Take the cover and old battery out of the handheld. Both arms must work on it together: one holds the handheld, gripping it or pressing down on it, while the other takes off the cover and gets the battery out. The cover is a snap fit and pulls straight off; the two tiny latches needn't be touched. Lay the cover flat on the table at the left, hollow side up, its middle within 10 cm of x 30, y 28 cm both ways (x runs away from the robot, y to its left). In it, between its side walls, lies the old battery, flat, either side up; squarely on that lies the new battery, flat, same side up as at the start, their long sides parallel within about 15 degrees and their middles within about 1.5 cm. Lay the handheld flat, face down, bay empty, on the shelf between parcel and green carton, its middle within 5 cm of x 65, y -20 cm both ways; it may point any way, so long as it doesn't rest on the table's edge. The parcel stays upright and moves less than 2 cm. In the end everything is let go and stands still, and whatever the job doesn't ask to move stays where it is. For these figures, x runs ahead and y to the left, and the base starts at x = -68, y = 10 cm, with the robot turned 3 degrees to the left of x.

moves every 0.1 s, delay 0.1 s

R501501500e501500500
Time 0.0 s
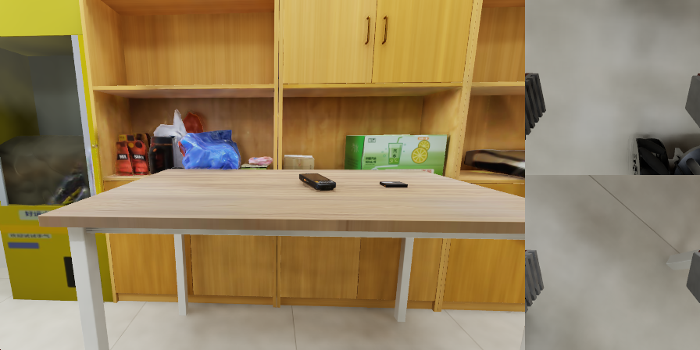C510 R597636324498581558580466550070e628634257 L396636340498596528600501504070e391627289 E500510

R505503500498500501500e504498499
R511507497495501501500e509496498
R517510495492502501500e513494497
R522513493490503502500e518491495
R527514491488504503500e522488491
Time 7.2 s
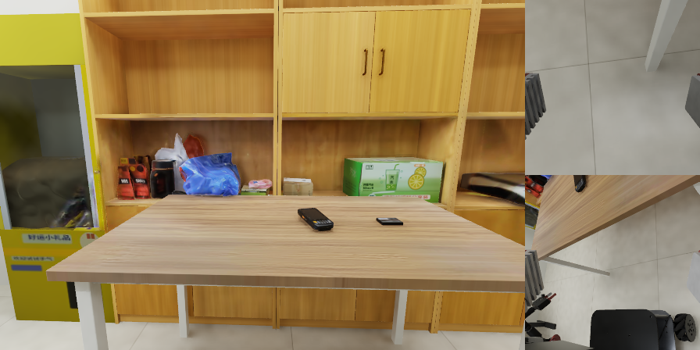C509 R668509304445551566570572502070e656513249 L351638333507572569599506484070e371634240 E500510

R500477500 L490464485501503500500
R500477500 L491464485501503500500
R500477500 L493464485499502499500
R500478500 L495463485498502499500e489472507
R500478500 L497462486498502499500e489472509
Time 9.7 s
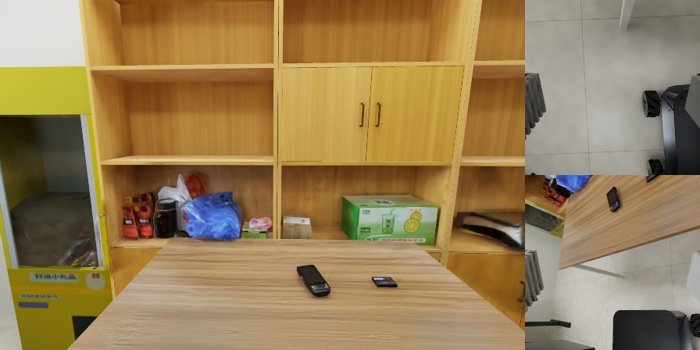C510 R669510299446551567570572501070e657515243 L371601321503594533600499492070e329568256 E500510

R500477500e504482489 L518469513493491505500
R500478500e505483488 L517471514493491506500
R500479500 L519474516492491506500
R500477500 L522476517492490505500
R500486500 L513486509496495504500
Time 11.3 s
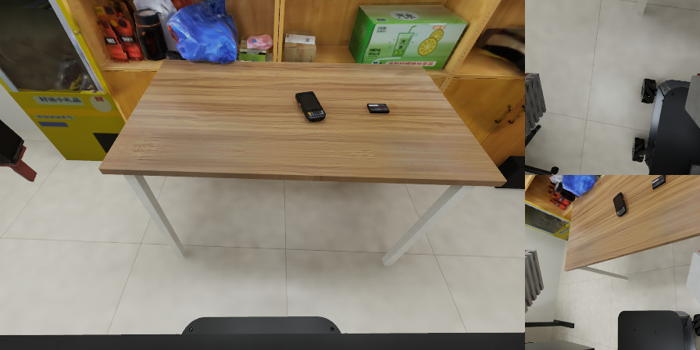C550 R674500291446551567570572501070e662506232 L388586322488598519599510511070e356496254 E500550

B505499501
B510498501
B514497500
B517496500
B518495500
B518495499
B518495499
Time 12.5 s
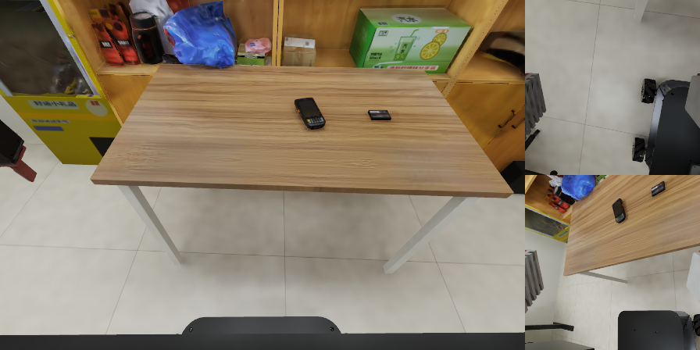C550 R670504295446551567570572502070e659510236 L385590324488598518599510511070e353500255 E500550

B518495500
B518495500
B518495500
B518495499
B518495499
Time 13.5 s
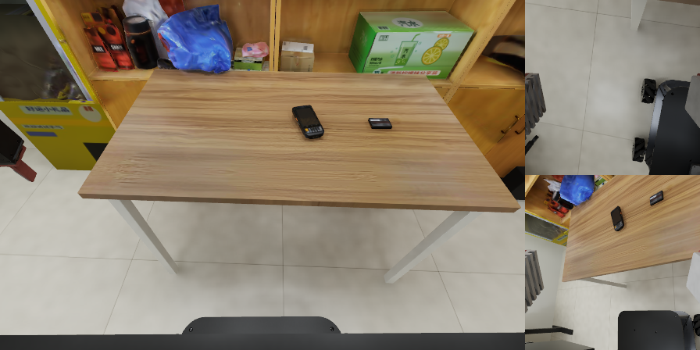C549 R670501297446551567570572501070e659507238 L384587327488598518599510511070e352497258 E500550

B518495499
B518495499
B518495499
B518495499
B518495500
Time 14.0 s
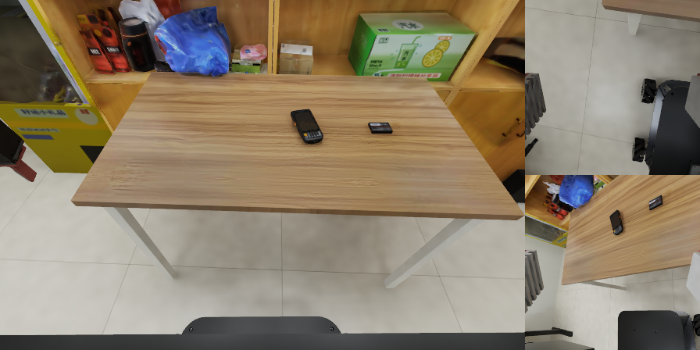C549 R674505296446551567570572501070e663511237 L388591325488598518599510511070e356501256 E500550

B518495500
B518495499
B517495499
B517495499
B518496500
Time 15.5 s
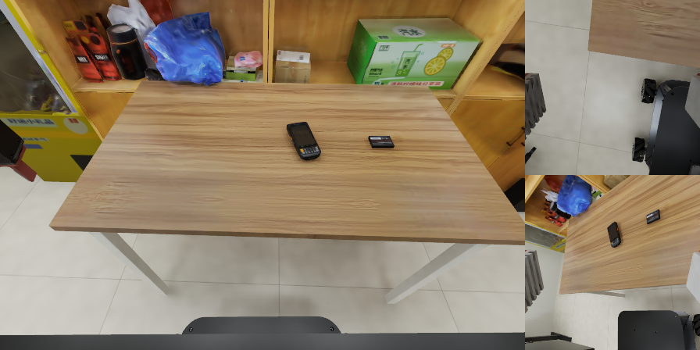C549 R670504297446551566570572502070e659510238 L384590324488598518599510512070e353500256 E500550

B518495499
B518495499
B518495499
B518495499
B518495500
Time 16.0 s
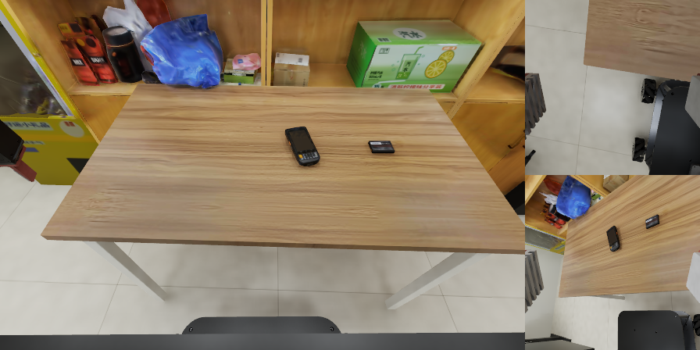C550 R671502296446551566570572502070e660508237 L385589324488598518599510512070e353499255 E500550

B518495500
B518495499
B518495499
B518495499
B518496499
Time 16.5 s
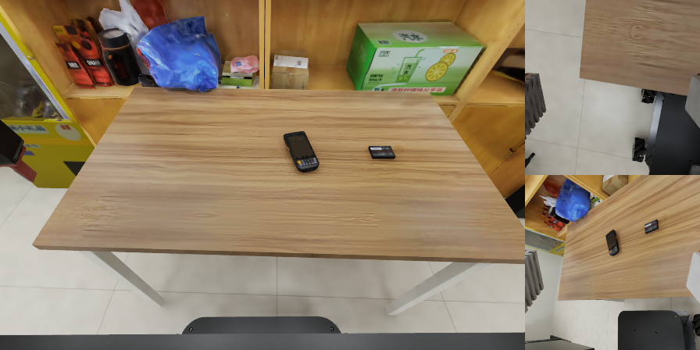C551 R667505296446551567570572501070e656511237 L382592327488598519599510511070e350502258 E500550

B518496499
B518495499
B518495500
B518495500
B518495499
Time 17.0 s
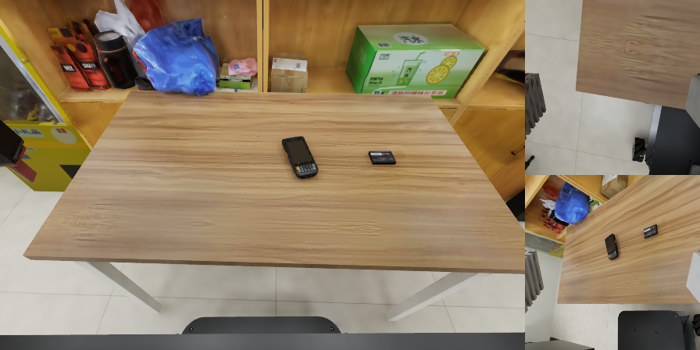C550 R670505294446551567570572501070e658511235 L384591324488598519599510511070e352501256 E500550

B518495499
B518495499
B518495499
B518495500
B518495499
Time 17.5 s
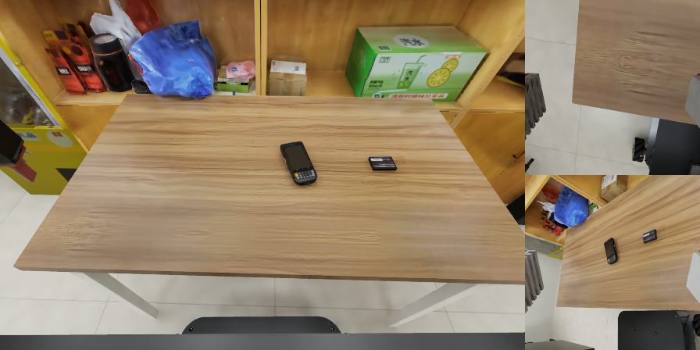C549 R669500294446551567570572501070e658506235 L384587323488598518599510511070e351497255 E500550

B518495499
B518495500
B518495499
B518495499
B518495499
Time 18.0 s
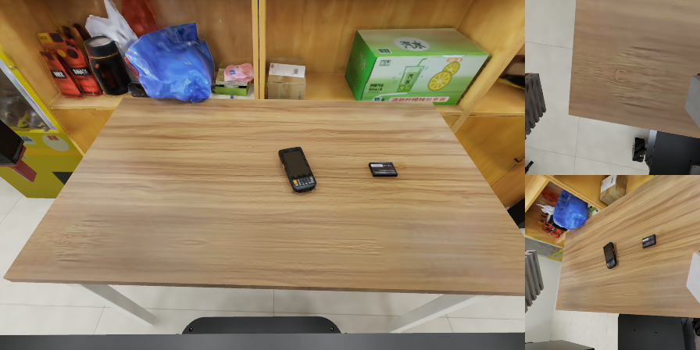C550 R668503293447551567570572501070e656509234 L383589326488598519599510510070e350499258 E500550

B518495500
B518495499
B518495499
B518495500
B518496499
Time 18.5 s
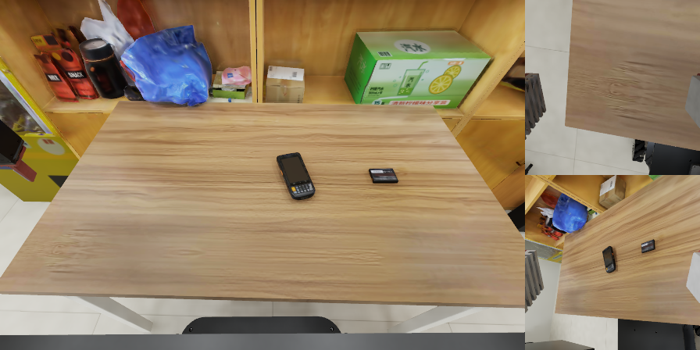C549 R667504292447551567570572501070e655511233 L382591324488598519599510510070e349501256 E500550

B517496499
B517495499
B518495499
B518495499
B518495500
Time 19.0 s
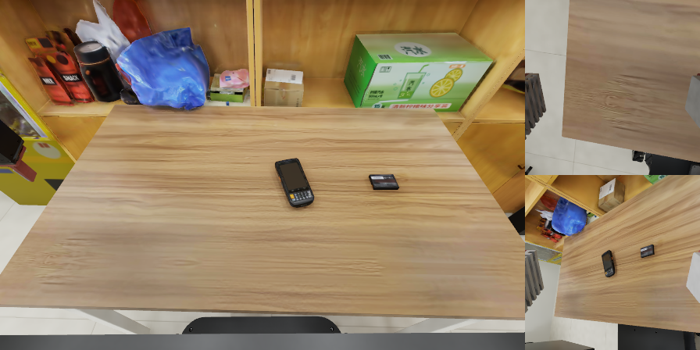C550 R671499295446551566570572502070e660506236 L385586323488598518599510512070e353496254 E500550

B518495500
B518495499
B518495499
B518495499
B518495499
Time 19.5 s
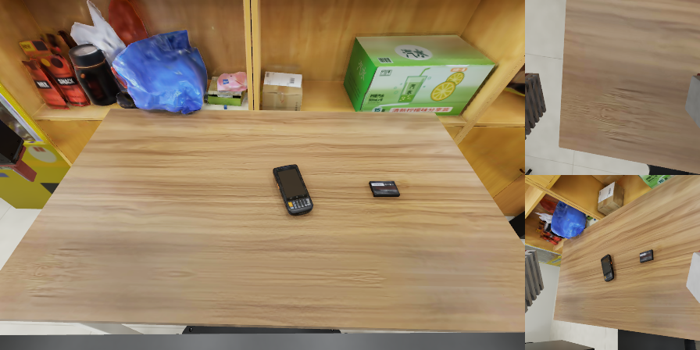C550 R672503296446551567570572502070e661509237 L386589324488598518599510511070e354499256 E500550

B518495500
B518495500
B518495499
B518495499
B518495499
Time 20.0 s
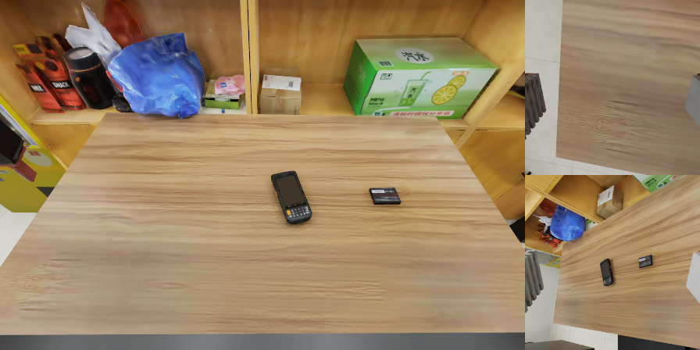C550 R670504292446551567570572501070e658510233 L384591322488598519599510511070e352501254 E500550

B518495499
B518495500
B518496499
B518496499
B518495499
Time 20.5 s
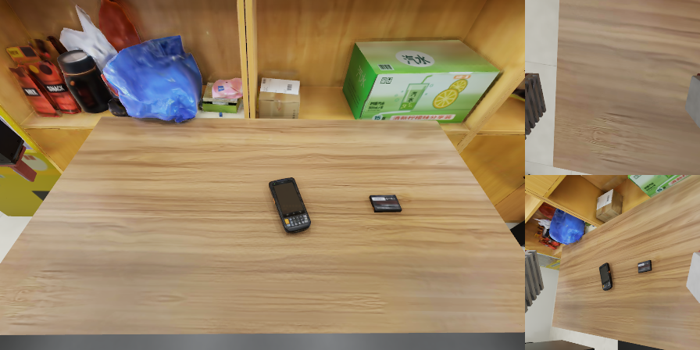C550 R670501293446551567570572501070e659507234 L385588324488598519599510511070e353498256 E500550

B518495499
B518495499
B518495500
B518495500
B518495499
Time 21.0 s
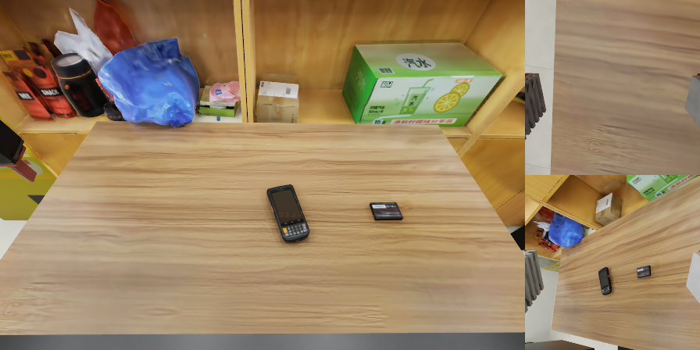C550 R672504297444551565570572503070e662510238 L386590320487598518599510513070e355500250 E500550

B518495499
B518495499
B518495499
B518495500
B518495500
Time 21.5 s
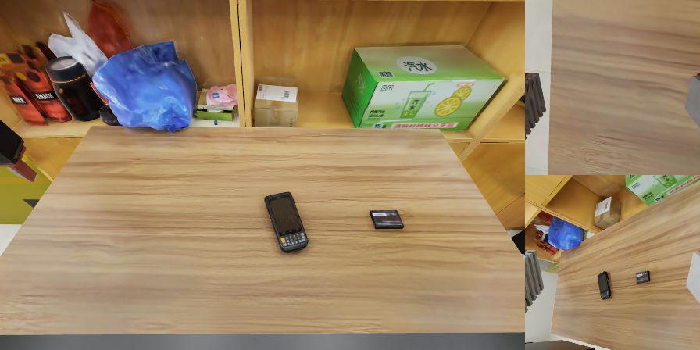C550 R671503292446551567570572501070e659509233 L385590322488598518599510511070e353500253 E500550

B518495499
B518495499
B518495499
B518495499
B518495499
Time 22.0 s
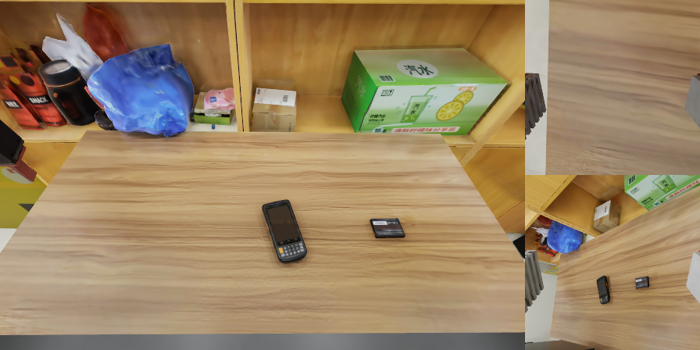C550 R669502295446551566570572502070e658508236 L383589323488598518599510512070e352499254 E500550

B518495500
B518496500
B518496499
B518495499
B518495499
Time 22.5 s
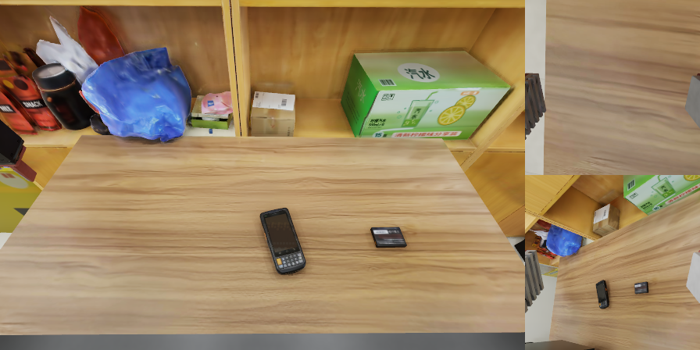C550 R672503293446551567570572501070e661509234 L387589323488598518599510511070e355499255 E500550

B518495499
B518495500
B518495500
B518495499
B518495499
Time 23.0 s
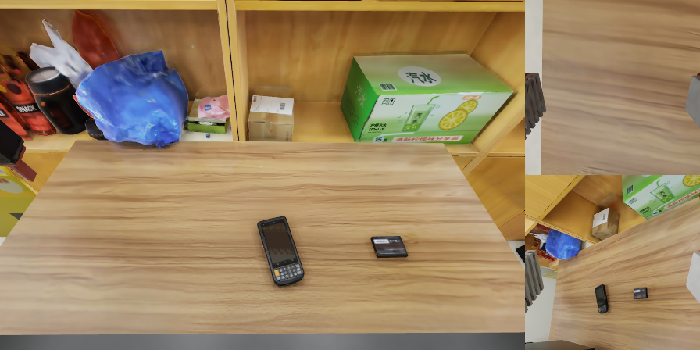C549 R669502294446551566570572502070e658508235 L383588322488598518599510512070e352498254 E500550

B518495499
B518495499
B518495499
B518495499
B518495500
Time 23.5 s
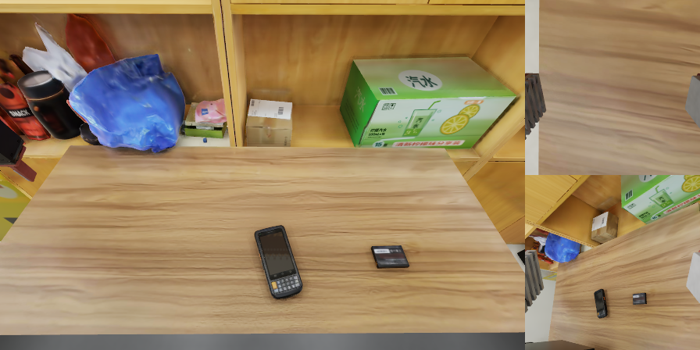C551 R667508293446551567570572501070e656514234 L381595323488598518599510511070e349505254 E500550

B518495500
B513497500
B508498500
hold
hold
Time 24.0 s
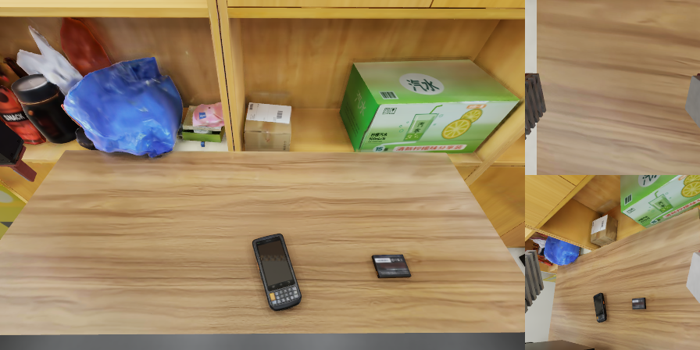C550 R669500291446551566570572502070e658506232 L383587318488598518599510512070e352496250 E500550

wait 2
L500499502e501499502
L499497507501498503500e507496507
L499496513502495507500e516492516
L503495519502495510500e524490525
L511495525503495511500e532490533
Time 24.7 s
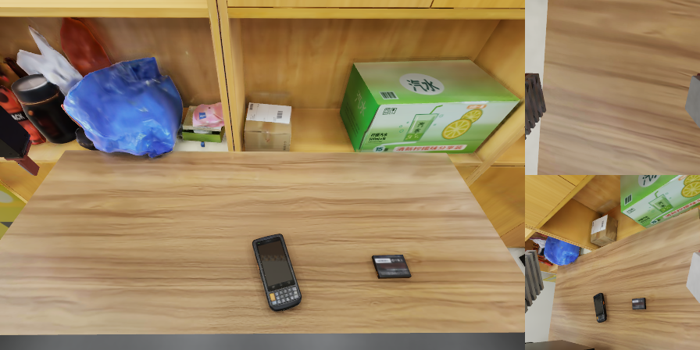C550 R669500291446551566570572502070e658506232 L383585322481596519597516518070e357495255 E500550

L522498529504496511500e539493540
L537503530505497511500e546499546
L553512528505499509500e553507551
L571522522505502506500e558516552
L587533512504503502500e561527552
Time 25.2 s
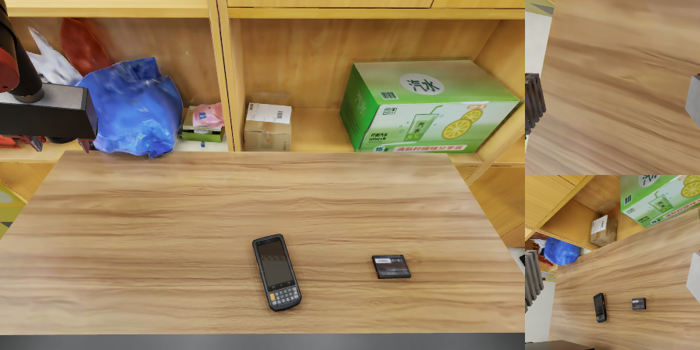C550 R669500291446551566570572502070e658506232 L403587338462589527591531527070e380496278 E500550

L599543497501504498500e563537549
L607549478499504494500e564546542
L610551459496504490500e563552533
L608549442493503488500e560555523
L600542430490500487500e557556514
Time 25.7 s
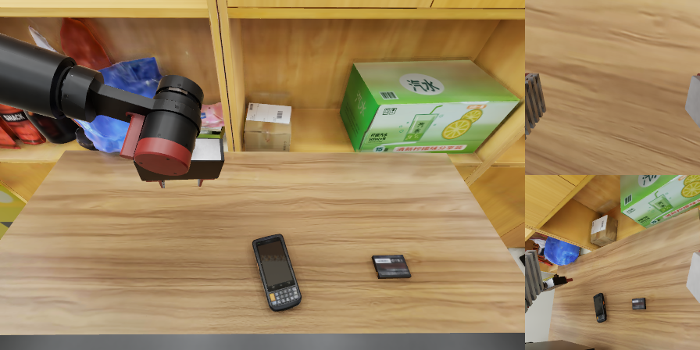C550 R669500291446551566570572502070e658506232 L460610329474592529595520523070e413517300 E500550

L589533422488499487500e551554506
L577523420487498488500e545549499
L563513426487497489500e537542494
L547506437488497491500e529533492
L532502453491498494500e521524493
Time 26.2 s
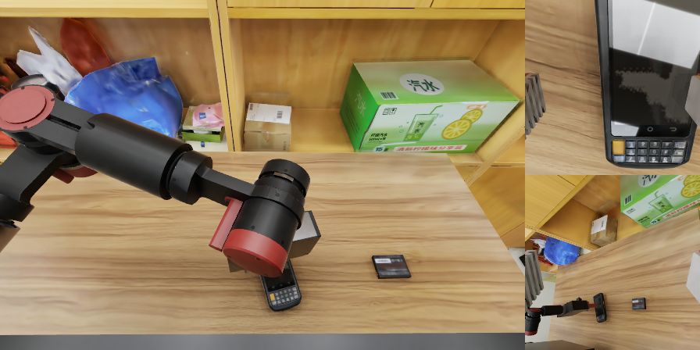C550 R669500291446551566570572502070e658506232 L503624290496600507597502525070e438543302 E500550

L517500473495498497500e513514495
L506500490e505505498
L501499498
hold
hold
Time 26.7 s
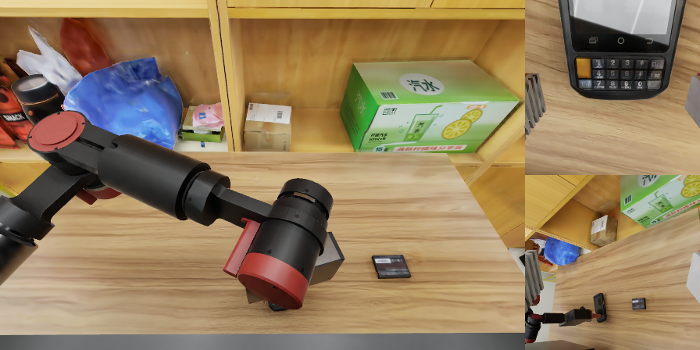C550 R669500291446551566570572502070e658506232 L510624280500600500596500527070e443549300 E500550

hold
L501506502500501501500
L502512503
L501507501
L500506501
L500509503500501500500
L500509504
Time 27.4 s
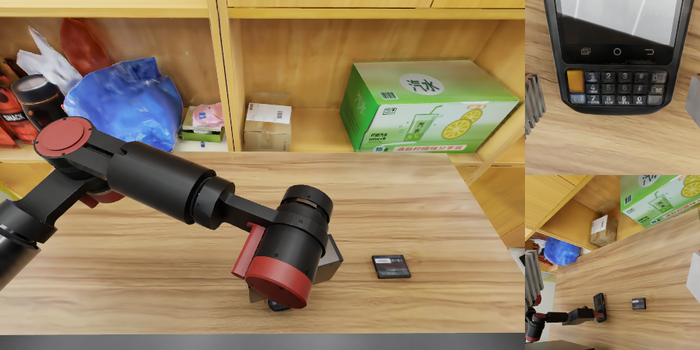C550 R669500291446551566570572502070e658506232 L510628281499600500596501527070e443551300 E500550

L499508504
L499506505
L499505507
L498504508
L498503508
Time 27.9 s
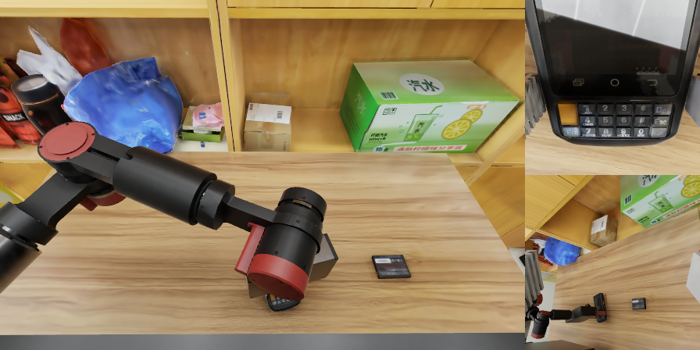C550 R669500291446551566570572502070e658506232 L509632284499600500597501526070e442553301 E500550

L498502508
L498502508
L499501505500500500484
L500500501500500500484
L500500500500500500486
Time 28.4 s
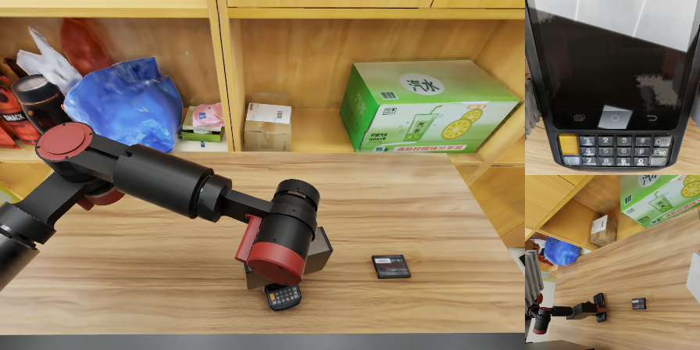C550 R669500291446551566570572502070e658506232 L508633287499600500597501526070e441553301 E500550

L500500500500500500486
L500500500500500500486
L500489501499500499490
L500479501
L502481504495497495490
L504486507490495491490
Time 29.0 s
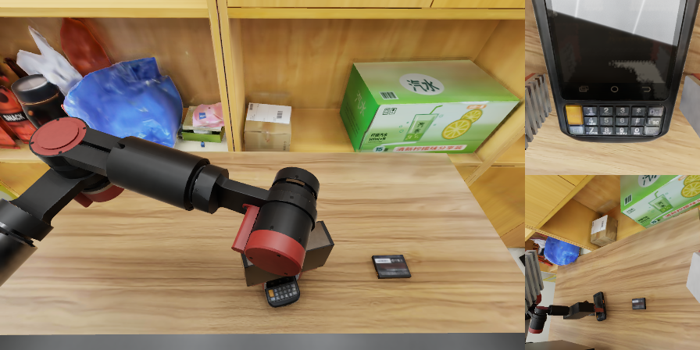C550 R669500291446551566570572502070e658506232 L509628288501600498596499527061e439552302 E500550

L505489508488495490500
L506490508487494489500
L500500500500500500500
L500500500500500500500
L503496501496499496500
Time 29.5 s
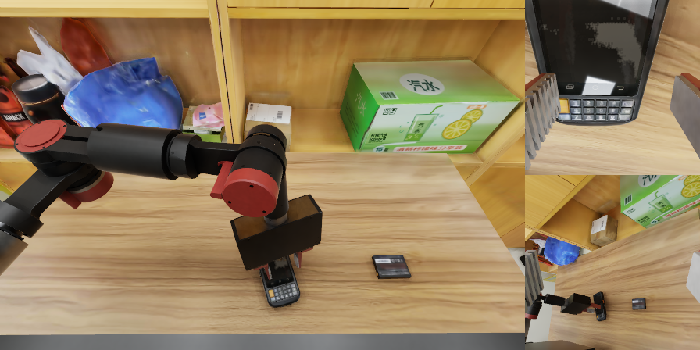C550 R669500291446551566570572502070e658506232 L511624290514598485594492533055e431555305 E500550

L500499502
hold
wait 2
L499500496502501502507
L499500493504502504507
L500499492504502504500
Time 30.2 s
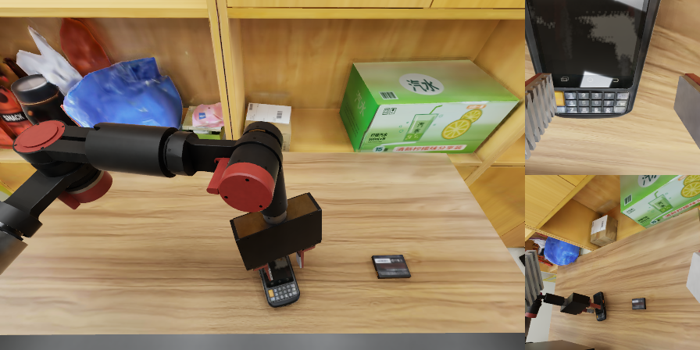C550 R669500291446551566570572502070e658506232 L511624290514598485594491533060e430556306 E500550

L499499493504502503500
L499500494504502503500
L500500494503501503500
L500500495
L499500496502501501508
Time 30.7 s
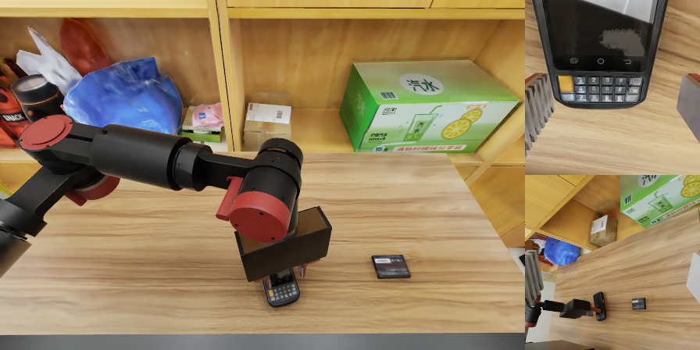C550 R669500291446551566570572502070e658506232 L511624286508599490595495530062e435552304 E500550

L499500496503501502508
L500500496502501502500
L500499497502501502500
L500499497
L500500497502501501500
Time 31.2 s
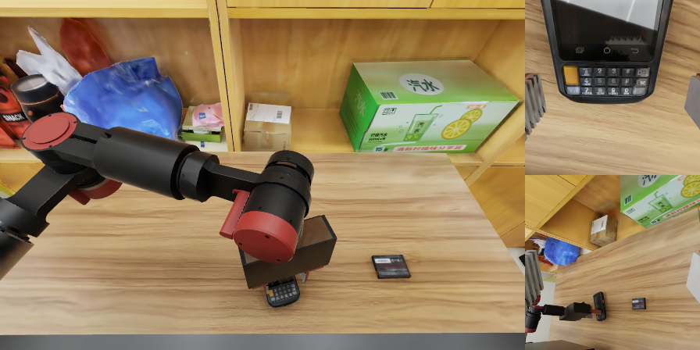C550 R669500291446551566570572502070e658506232 L510624284505600494596497528069e438551303 E500550

L499500498
L500499498501501501500
L500500498
L500500497501500501500
L500499498502500502500
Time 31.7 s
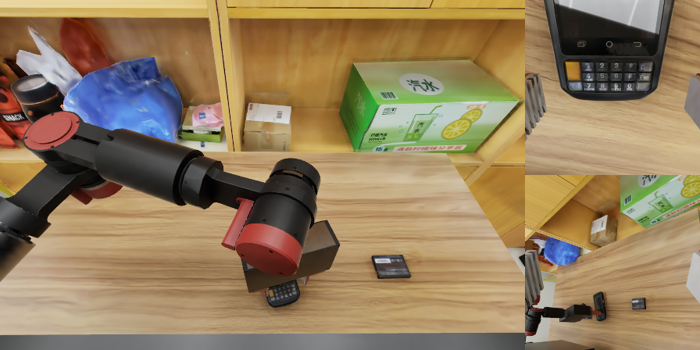C550 R669500291446551566570572502070e658506232 L510624283503600496596498527069e440550302 E500550

L500499498
L499500498501501501500
L499500498
L500500498501501501500
L500500498
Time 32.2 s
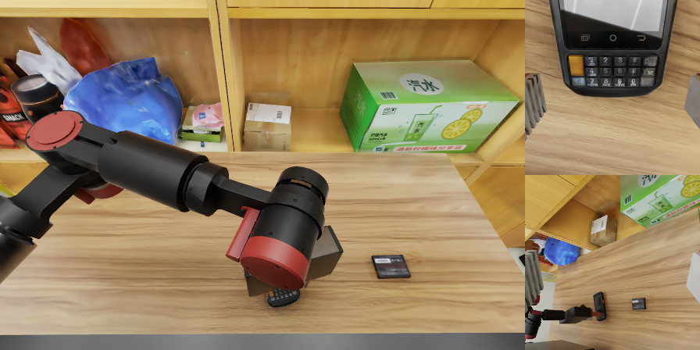C550 R669500291446551566570572502070e658506232 L510624281501600499597500526069e442549301 E500550

L500499497501500501500
hold
hold
hold
hold
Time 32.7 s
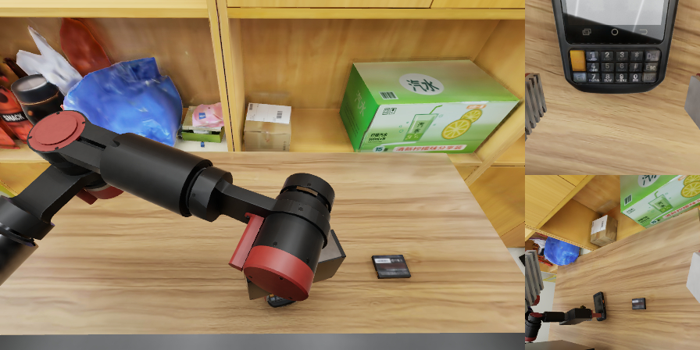C550 R669500291446551566570572502070e658506232 L510624281500600500597500526069e443549300 E500550

L499505502
L499510504
L499508503
L499507503
L499507503
L499506502
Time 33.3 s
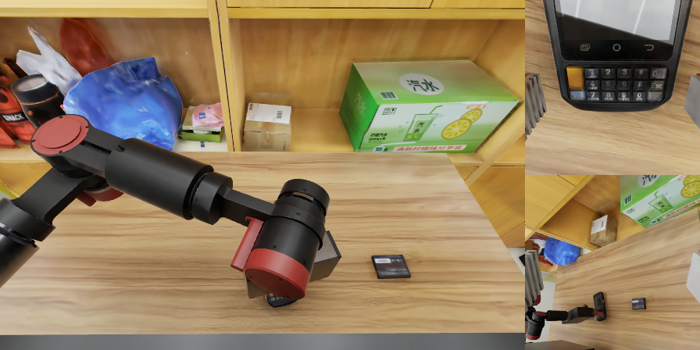C550 R669500291446551566570572502070e658506232 L509628283499600500597501526069e442550301 E500550

L500505503
L500505503
L499505503
L499504503
L499503504
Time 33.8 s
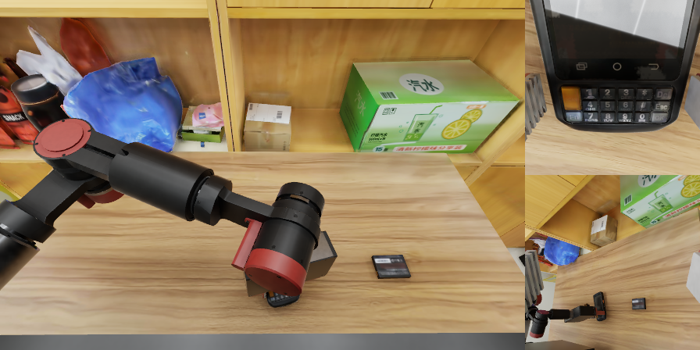C550 R669500291446551566570572502070e658506232 L509631284499600500597501526069e442552301 E500550

L499502504
L499502503
L499501503
L499501503
L500501503
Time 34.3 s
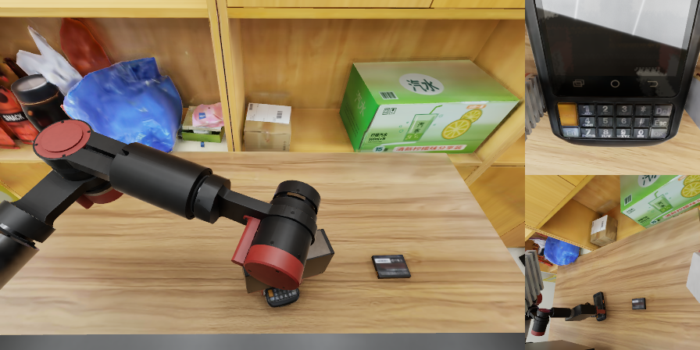C550 R669500291446551566570572502070e658506232 L509632285500600500597501526069e441553301 E500550

L500500503
L499500503
L499501502
L500501502
L500500502
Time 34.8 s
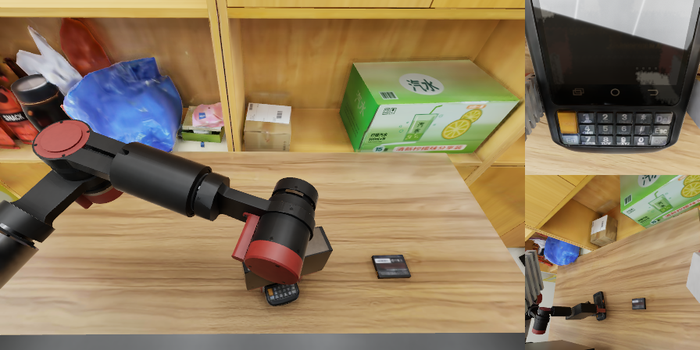C550 R669500291446551566570572502070e658506232 L508632287500600500597501526070e440553302 E500550

L499500502
L499500502
L500500502
L500501503
L499501503
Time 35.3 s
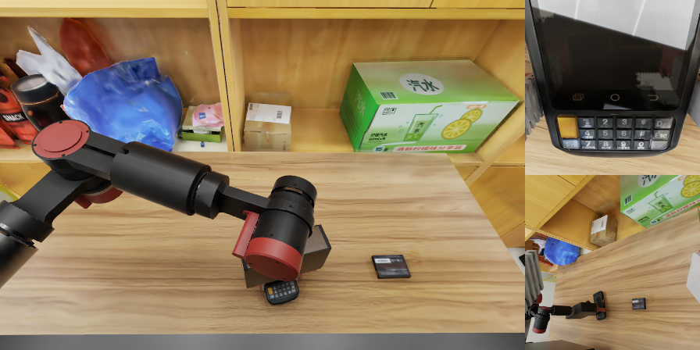C550 R669500291446551566570572502070e658506232 L508633288500600500597501526070e440553302 E500550

L499500502
L500500502
hold
hold
hold
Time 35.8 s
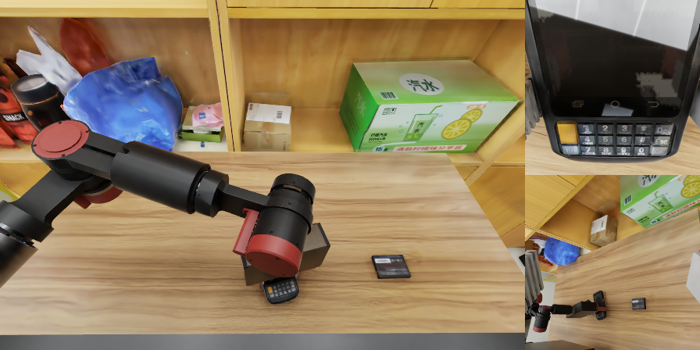C550 R669500291446551566570572502070e658506232 L508633289500600500597501526070e440553302 E500550

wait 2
L499500501
L499500502
L500501502
L499501502
L499500503
L499500503
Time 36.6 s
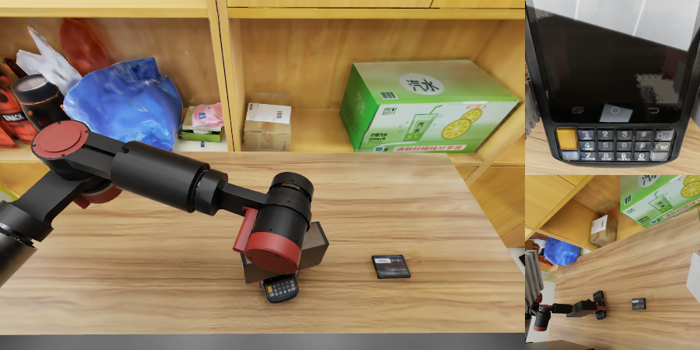C550 R669500291446551566570572502070e658506232 L508633290500600500597500526070e439554302 E500550

L499500502
L500500502
L500500501500500500482
L500500500500500500482
L500500500500500500483
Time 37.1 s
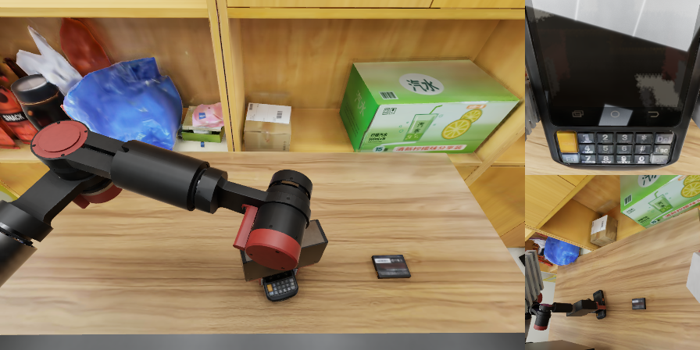C550 R669500291446551566570572502070e658506232 L507634291500600500597500526070e439554302 E500550

L500500500500500500483
L499500501500500500483
hold
L500499500
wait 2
L500492500
L501484500
L502483502497498496490
